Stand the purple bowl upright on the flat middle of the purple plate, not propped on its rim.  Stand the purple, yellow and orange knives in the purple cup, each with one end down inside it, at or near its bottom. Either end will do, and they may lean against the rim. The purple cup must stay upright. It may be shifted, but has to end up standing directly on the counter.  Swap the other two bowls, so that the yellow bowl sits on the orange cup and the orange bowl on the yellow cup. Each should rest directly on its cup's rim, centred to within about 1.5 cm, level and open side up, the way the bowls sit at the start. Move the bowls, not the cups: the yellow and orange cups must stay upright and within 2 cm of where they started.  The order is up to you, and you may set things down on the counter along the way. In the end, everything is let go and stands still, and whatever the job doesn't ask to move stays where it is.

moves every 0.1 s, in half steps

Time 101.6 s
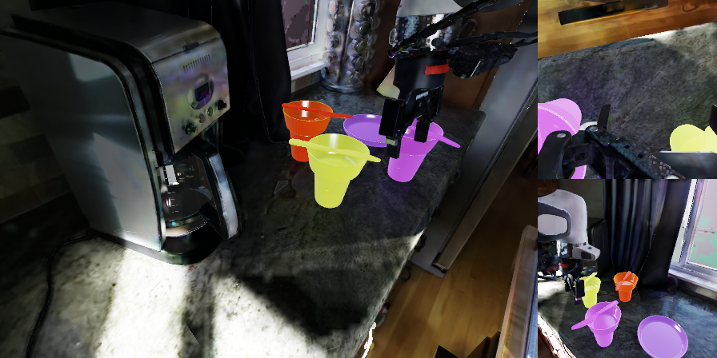C537 R567577362509599486422498437089e647463301

R502482512502500500495
R504464522504500498495
R509460550518500494472
R517458574528498490476
R519468562526500490479
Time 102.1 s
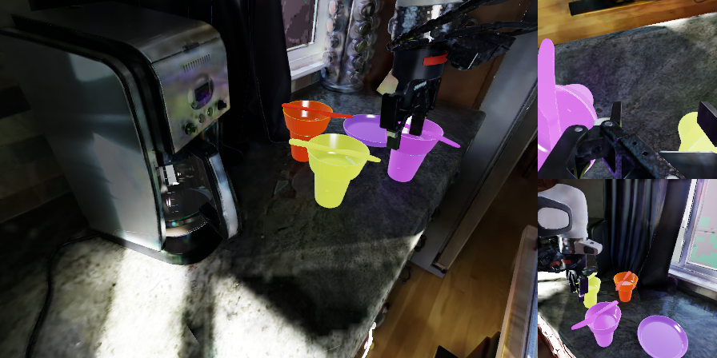C537 R567573368511599493423504436067e647463301

R517476560528500490465
R515482558530502490474
R513484558532502490476
R510486548526502492485
R508490542520502494490
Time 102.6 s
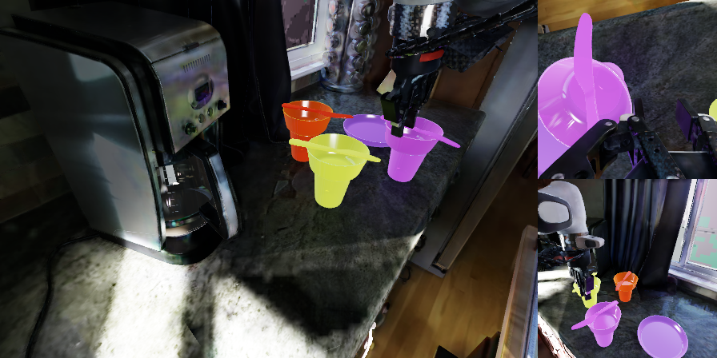C537 R569571376517598508424518437036e646463300

R508494538514502496500
R508496536512502498500
R508498534510502498500
R506500532508502498500
R506500532508502496500
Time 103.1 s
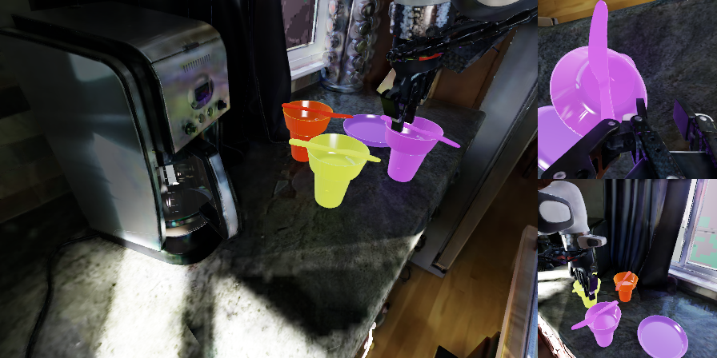C537 R571571380518598512425521438032e645463300

R506502532508502496500
R502500526506502498500
R500498522
R500496518
R500494516
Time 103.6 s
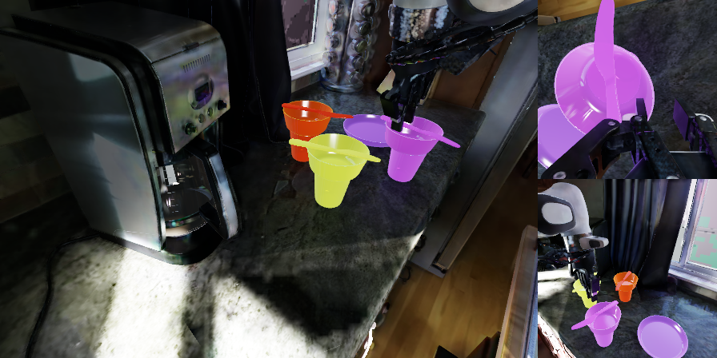C537 R571572382518597513425522438032e645463301

R500494516
R498494516
R500494516
R500494516
R500494516
R500494516
R498494516
R498496512
R498498508
R498500504
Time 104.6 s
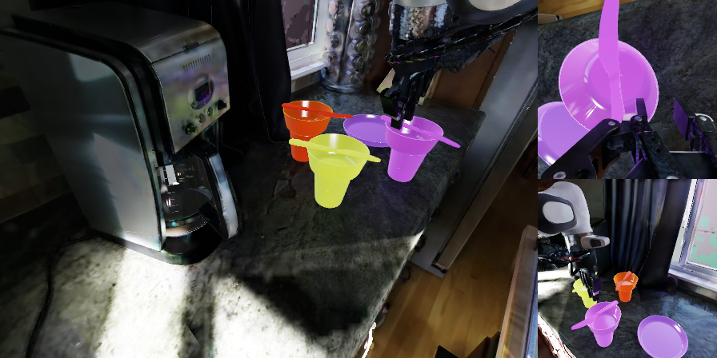C537 R571571384518597514424523439032e644463301

R498500504
R498500504
R498500504
hold
hold
hold
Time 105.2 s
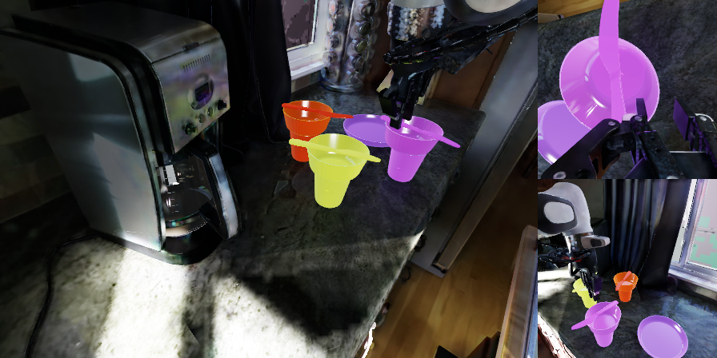C537 R571571384519597515424524439032e644463301

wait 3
R504518498
R506538498
R508552500
R512558500
R512550500
R512540500
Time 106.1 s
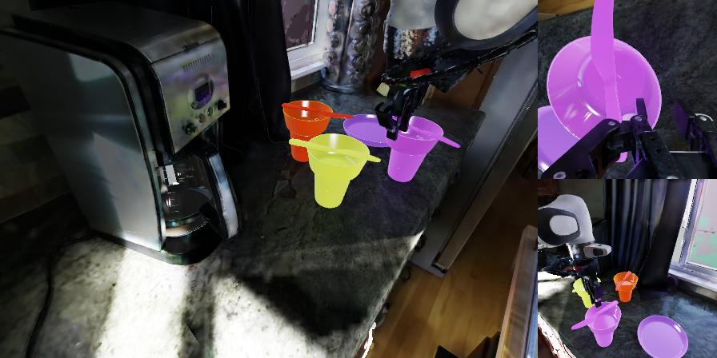C537 R572578385519597515424524439032e641463304

R510528498
R510522498
R510516498
R510514498
R508512496
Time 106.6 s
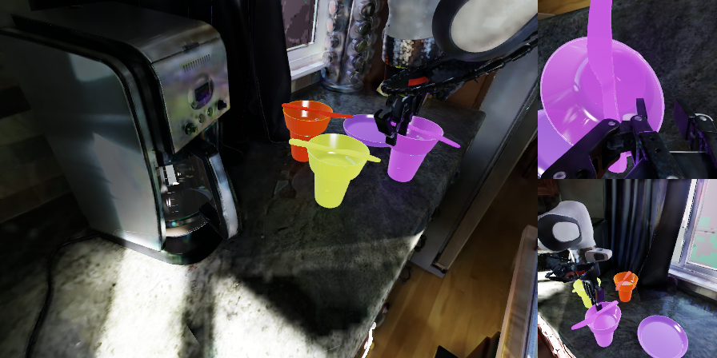C537 R572582386519597515424524439032e640463305

R508512496
R508510496500500500468
R508508496500500500468
R508504496500500500471
R508504496502500500481
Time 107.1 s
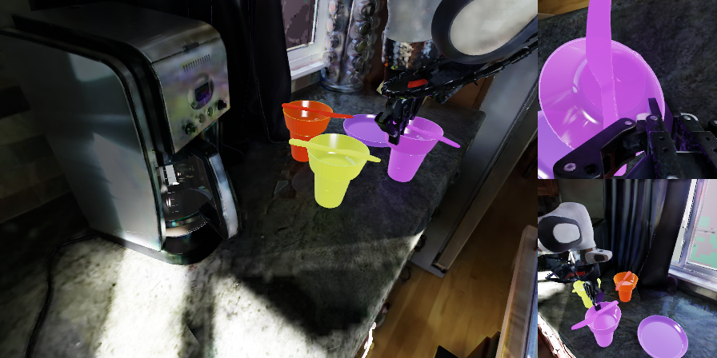C537 R572583386519597515424524439007e640463305

R508488496502500500490
R506474496
R506450494
R508426494
R510434490
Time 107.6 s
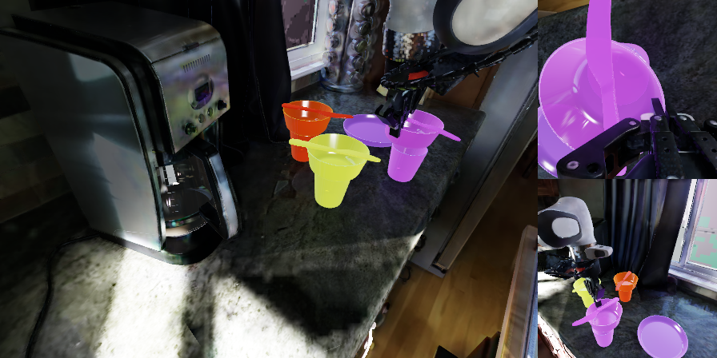C537 R572578387519597517424525440004e641463304

R510452486
R510474482
R510488480494496500496
R508492482494496500496
R504496486
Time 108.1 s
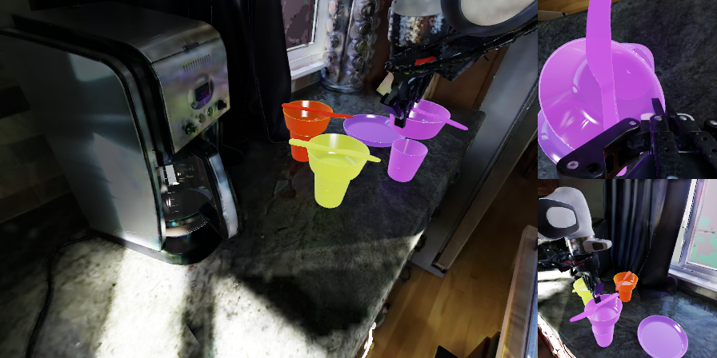C537 R573573387520597517424526440004e643463302

R502498486
R502500488
R502500488
R500500488
R500500488
R500500488
R500500488
R500500488
R502500490
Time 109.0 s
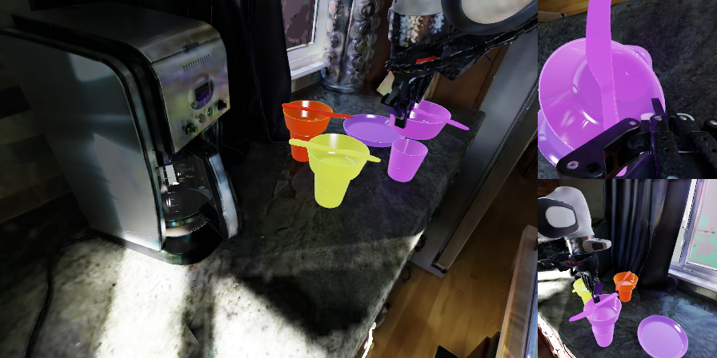C537 R573573386519597516425525439004e643463301

R502500494
R504500496
R504500498
R504502498
R504502498
R504502498
R504502498
R504502498
R504502498
hold
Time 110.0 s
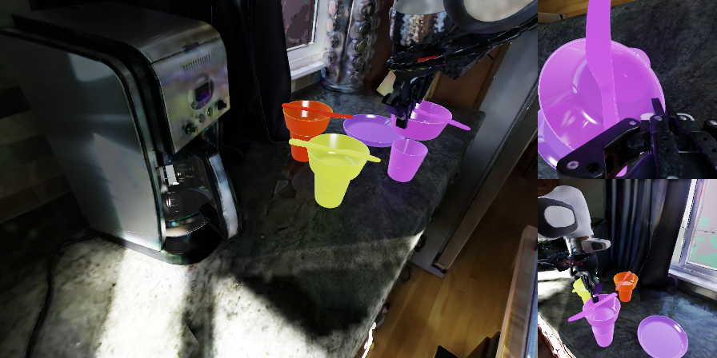C537 R573573385519597515425524439004e644463301

hold
hold
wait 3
R498504520
R498510536500496500496
R499516564500488500496
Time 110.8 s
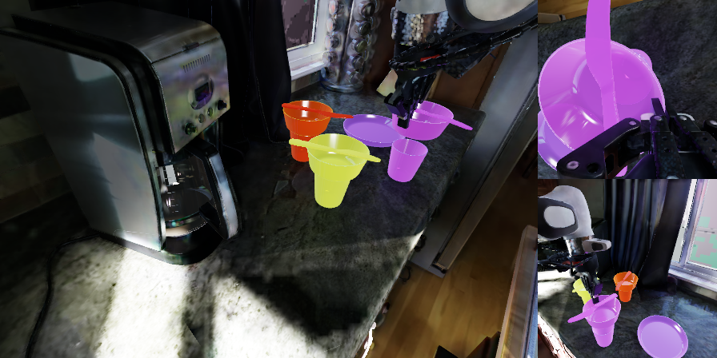C537 R574573385519597515425524438004e644463301

R497524590500482500496
R495524588502484500496
R499528602502480498496
R499530608504474496496
R499526602504474496496
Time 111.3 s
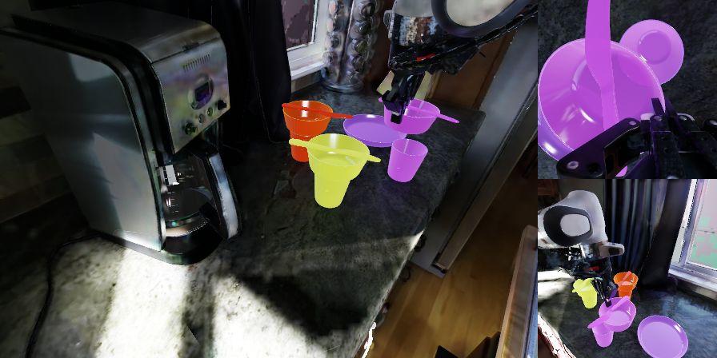C537 R575576398515598516433522429004e640463308

R501528608504472496496
R501530612504468496496
R501528604504470496496
R503532608504468496496
R503536612502468496496
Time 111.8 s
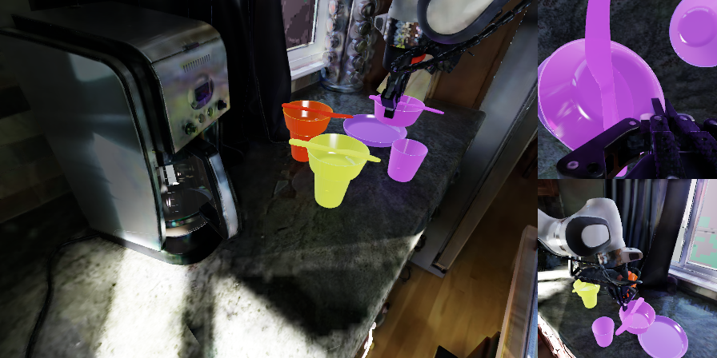C537 R576580412511598518447521418004e635464316

R503534604504470496496
R503542606504472496496
R501550606502472496496
R499544586502480496496
R497556574502484498496
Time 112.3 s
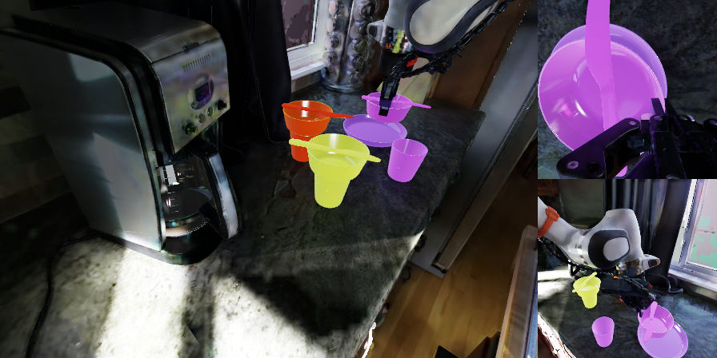C537 R579585425510598520460522411004e630466325

R493564560502488498496
R492562548502490500496
R492560540502494500496
R492554534
R494548530
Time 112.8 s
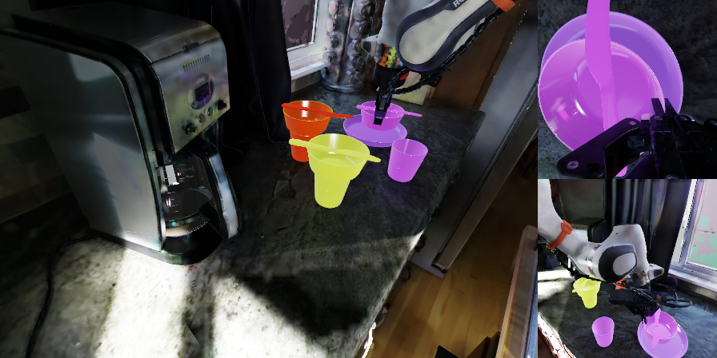C537 R578594430509598520465522409004e626468332

R494542528
R494536528
R496532526
R496532524
R496532524
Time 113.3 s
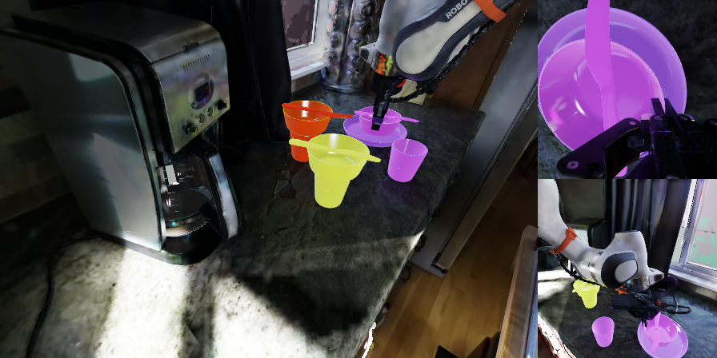C537 R578599431509598520465522409004e624470334

R496534522
R496528522
R498524522
R498518522
R498514522
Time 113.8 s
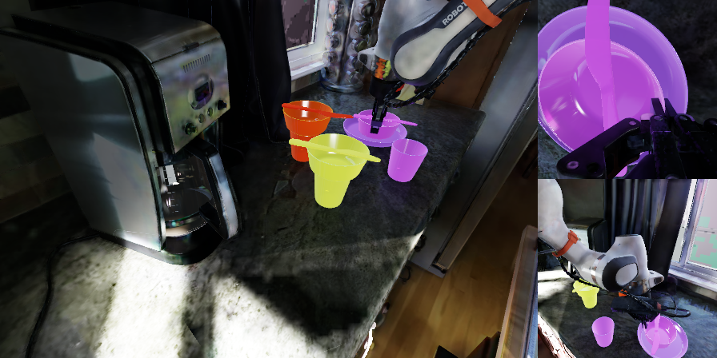C537 R578601431509598520465522409004e623471336

R498514522
R498514522
R498512520
R498510516
R498508514
